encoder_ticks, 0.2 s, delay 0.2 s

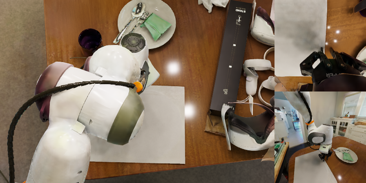R joints -28 37 6 -127 -13 164 78, 493 -186 17, -1 0 -100, 100 -1 -1, 35. Camera 15 -216 1390, 31 1 -95, 4 -100 0
1726,2465,2116,606,1899,3917,2938,35

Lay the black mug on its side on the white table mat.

1827,2306,2079,537,1848,3841,3050,75
